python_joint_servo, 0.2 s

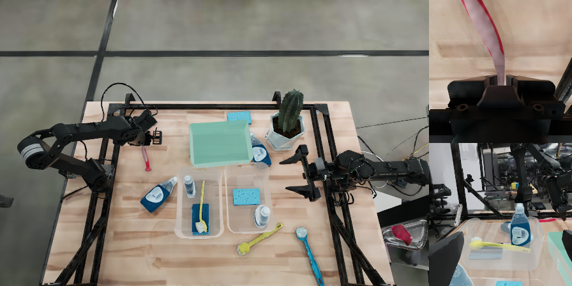R joints 2 5 1 5 -5 3, -23 -215 211, -11 99 3, 99 12 -4, 80. L joints 41 78 34 -35 -16 -46, 185 311 42, 33 0 -94, 2 100 0, 10. Camera -297 13 1043, 42 0 -91, 0 -100 0
right.servo_j([0.041, 0.088, 0.026, 0.080, -0.081, 0.054])
right.gripper.move(0.080)
left.servo_j([0.716, 1.365, 0.596, -0.605, -0.276, -0.808])
left.gripper.move(0.010)

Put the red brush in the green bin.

left.servo_j([0.714, 1.321, 0.636, -0.685, -0.276, -0.807])
left.gripper.move(0.000)
